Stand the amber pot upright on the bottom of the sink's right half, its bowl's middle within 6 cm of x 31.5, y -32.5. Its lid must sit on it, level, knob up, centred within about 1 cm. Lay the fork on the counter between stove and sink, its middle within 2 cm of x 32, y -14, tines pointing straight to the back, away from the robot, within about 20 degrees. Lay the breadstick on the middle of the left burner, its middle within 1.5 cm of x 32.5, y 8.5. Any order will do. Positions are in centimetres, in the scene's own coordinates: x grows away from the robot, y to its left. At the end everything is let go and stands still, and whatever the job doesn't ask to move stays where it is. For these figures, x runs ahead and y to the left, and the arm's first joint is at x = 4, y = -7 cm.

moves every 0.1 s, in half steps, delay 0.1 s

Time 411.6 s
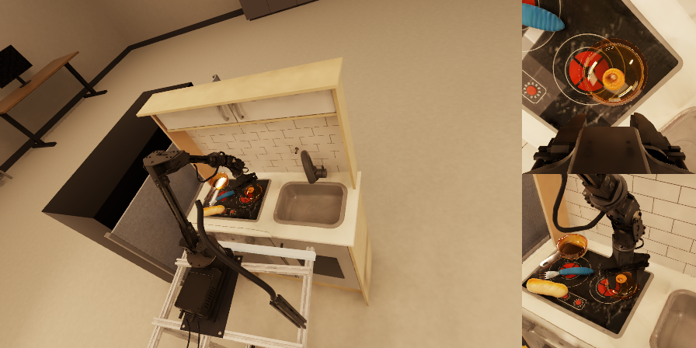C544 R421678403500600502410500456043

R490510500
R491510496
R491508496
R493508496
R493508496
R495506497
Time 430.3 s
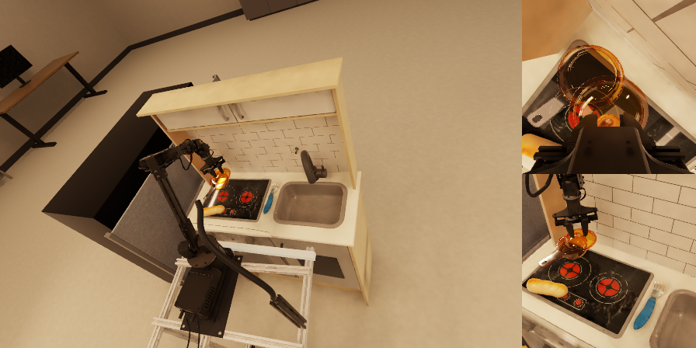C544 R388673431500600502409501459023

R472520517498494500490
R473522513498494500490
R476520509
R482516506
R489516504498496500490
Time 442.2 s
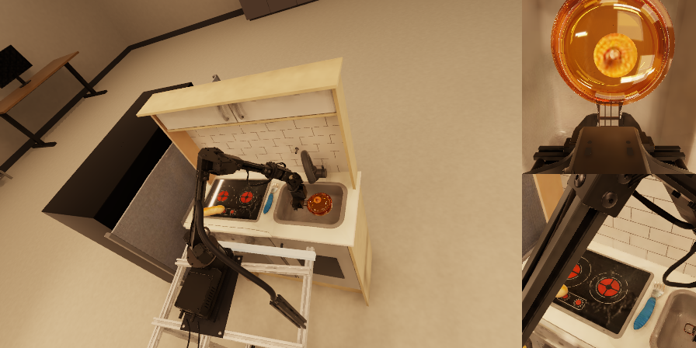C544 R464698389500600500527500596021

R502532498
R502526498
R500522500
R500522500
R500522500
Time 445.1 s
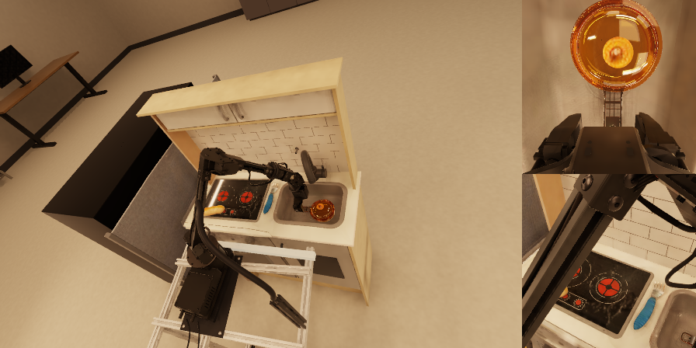C544 R465693390500600501529499596053

R487428501500494498500
R475432501498492498500
R457446501498494500500
R443458506498494498500
R433474508498492500500
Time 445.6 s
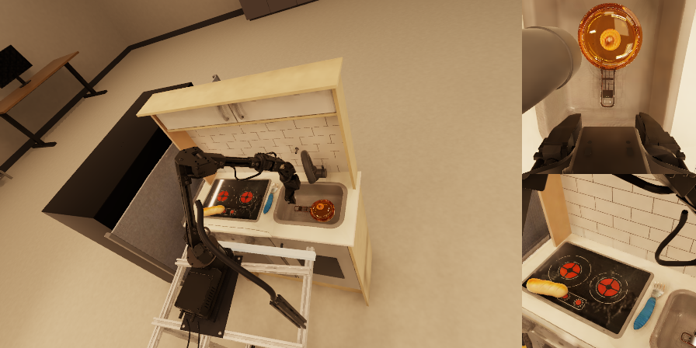C544 R459679389500600502528498596053

R426488511498490500500
R426492513500492498500
R426494511500492498500
R426494511500492498500
R426496511500492498500
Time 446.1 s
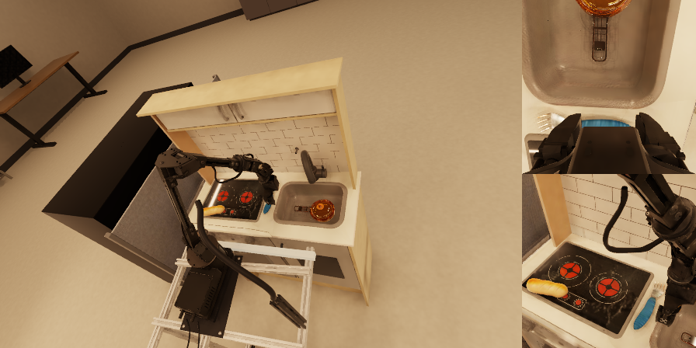C544 R441678391499600500524500597053

R426496511500492498500
R426494513500490498500
R426494511500490498500
R426496511500490498500
R426496511500490498500
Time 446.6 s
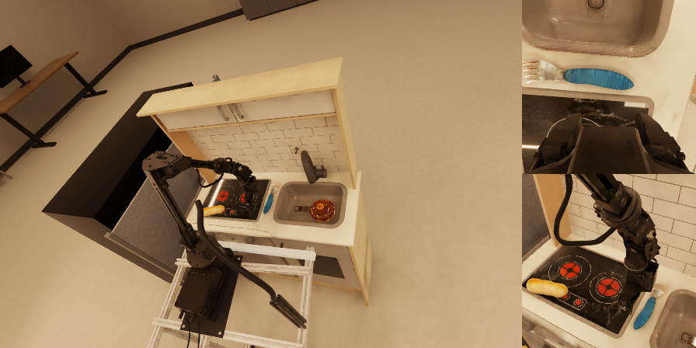C544 R423678393499600500521500598053

R426496511502490498500
R427496509502488498500
R425496509500490498500
R425496509500490498500
R425496507500488498500
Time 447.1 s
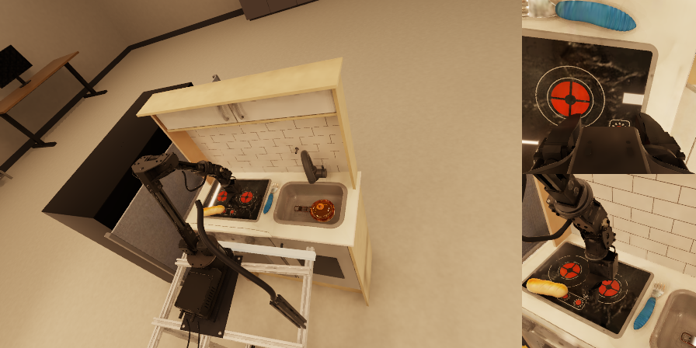C544 R406678396499600500518500598053

R425496507500488498500
R425496507500488498500
R425498507500488498500
R431498506502490498500
R454498503500490498500
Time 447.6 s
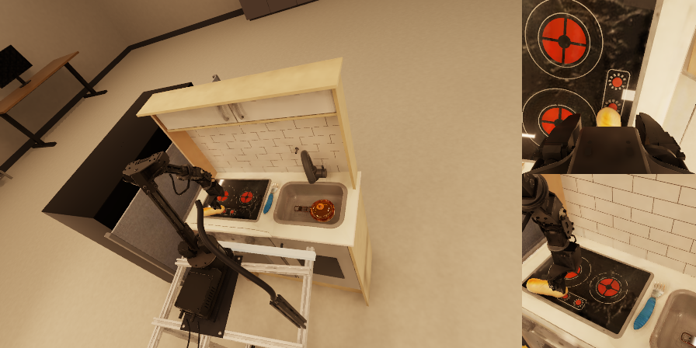C544 R389677399498600502514498599053

R463502500498492498500
R463504500
R465504499498492498500
R470504498498492498500
R480504498
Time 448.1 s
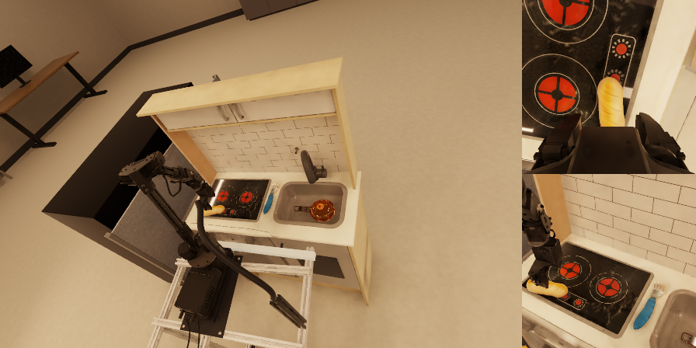C544 R381678400498600502511498599053

R486506499
R490510498
R491512496
R490514498498496498500
R490514500500494498500
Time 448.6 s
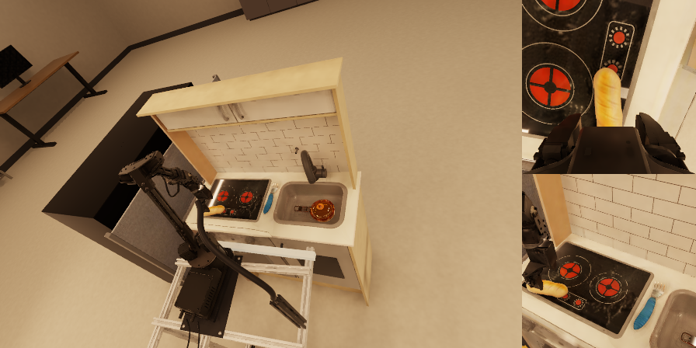C544 R378680399499600500509500600053

R494508501
R496504499
hold
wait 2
R500512500
R503524497
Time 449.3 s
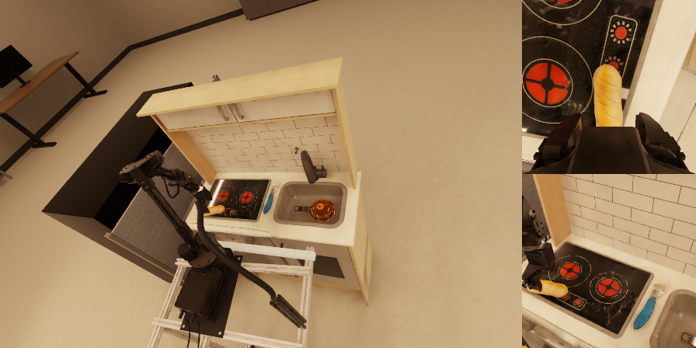C544 R377682399499600501508499600053

R504536493
R506542491
R506538491
R504528491
R504516493496500499465
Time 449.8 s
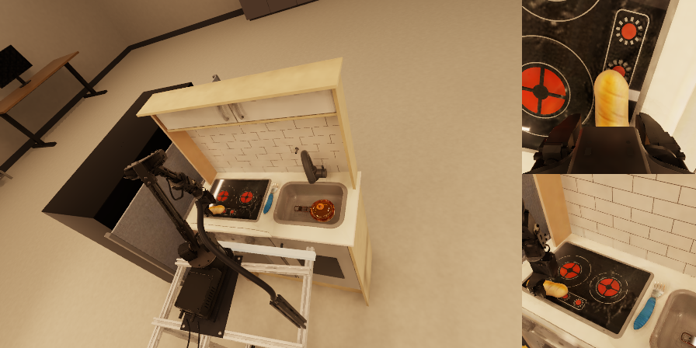C544 R377690400499600503508497600053

R503506495496500499465
R503502497498500500479
R501500496500500500494
R501500496498500500495
R503500497498500500495
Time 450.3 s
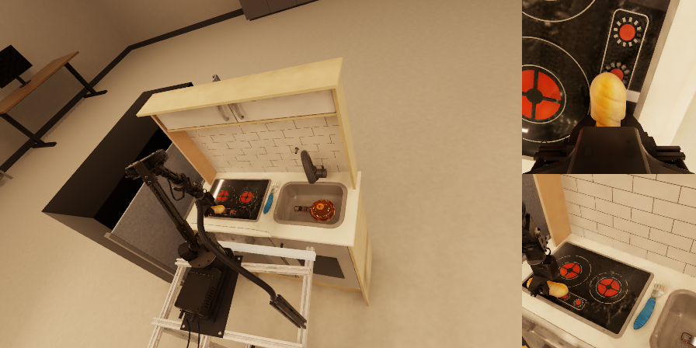C544 R377691400499600502508498600024

R501484496500500500505
R500468498
R500458498
R500450502
R500468502
R500486502
R500494498
